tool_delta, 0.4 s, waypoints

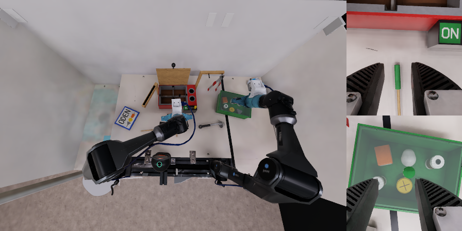R 397 559 249, 8 91 40, 100 -5 -8, 45. L 23 616 179, -1 91 42, 100 -1 6, 32. Camera 691, 1 96 28, 100 -1 0

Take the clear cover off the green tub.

R502520517505491501501 L465497503502491498499
